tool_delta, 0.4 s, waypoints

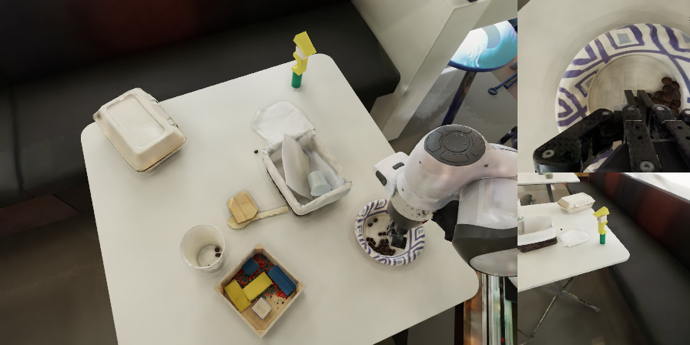R 291 725 215, 9 99 -5, -30 -2 -95, 8. Camera 755, -1 89 45, 100 1 0

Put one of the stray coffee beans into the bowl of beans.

R495504500499499500512
